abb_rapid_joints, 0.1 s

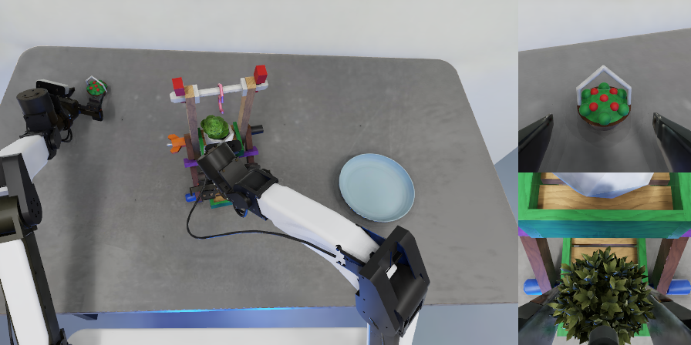R joints 47 112 88 -33 19 27, 386 13 107, 56 14 -82, 24 -97 0, 57. L joints 14 143 102 19 26 11, 658 398 48, 90 -21 -38, -22 -97 0, 80. Camera 3 -1 842, 48 -7 -88, -1 -100 8
T_ROB_R: MoveAbsJ [46.8,111.6,88.0,-33.4,18.7,26.6], vmax, fine, tool0;
T_ROB_R: g_MoveTo 57.0;
T_ROB_L: MoveAbsJ [14.5,143.4,101.8,19.1,25.8,11.0], vmax, fine, tool0;
T_ROB_L: g_MoveTo 79.8;

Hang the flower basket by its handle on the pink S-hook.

T_ROB_R: g_MoveTo 16.0;
T_ROB_L: MoveAbsJ [14.3,143.6,102.1,19.3,25.8,11.0], vmax, fine, tool0;
T_ROB_L: g_MoveTo 81.3;
